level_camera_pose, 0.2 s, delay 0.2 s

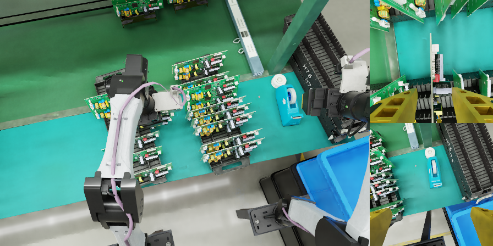R 354 631 262, -1 88 47, 100 0 1, 94. L -90 798 290, 22 97 11, 21 6 -98, 39. Camera 939, 0 95 31, 100 0 0
R589658315499588547600500501094 L477699323522597511521506402039

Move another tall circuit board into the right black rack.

L476700323523597512520507402014
